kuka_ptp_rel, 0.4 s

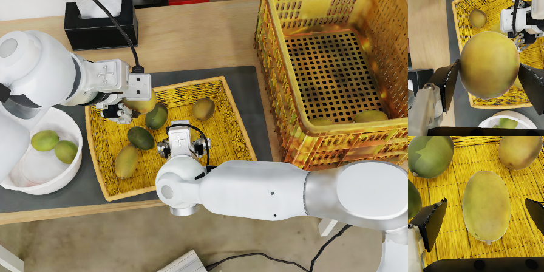R joints 38 75 -89 86 142 3 59, 669 -18 60, 71 -7 -71, -5 -100 4, 84. L joints -53 -54 65 -78 -28 32 69, 623 67 330, 38 -32 -87, -90 9 -43, 60. Camera 170 -6 1003, 47 -6 -88, -12 -99 0

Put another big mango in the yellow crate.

R: PTP_REL {A1 -3.49, A2 -0.11, A3 1.44, A4 -2.11, A5 -3.07, A6 -0.70, A7 -0.33}
R: GRIP(76.8)
L: PTP_REL {A1 -1.91, A2 -0.20, A3 3.11, A4 0.02, A5 -3.09, A6 -0.84, A7 -1.67}
L: GRIP(52.5)
